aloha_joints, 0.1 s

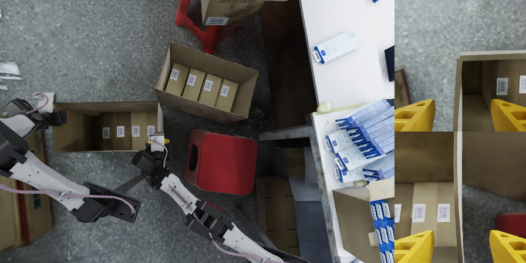R joints 74 187 142 -15 31 45, 247 254 -229, 61 28 -74, 36 -93 -5, 47. L joints 66 151 77 -1 12 44, 209 700 -201, 29 16 -94, 35 -93 -5, 48. Camera 271 122 848, 7 -1 -100, 34 -94 4
[1.146, 2.632, 1.342, -0.011, 0.204, 0.766, 0.51, 1.296, 3.261, 2.484, -0.266, 0.543, 0.790, 0.50]

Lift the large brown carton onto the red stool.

[1.146, 2.633, 1.343, -0.011, 0.205, 0.764, 0.51, 1.296, 3.261, 2.484, -0.266, 0.543, 0.790, 0.51]
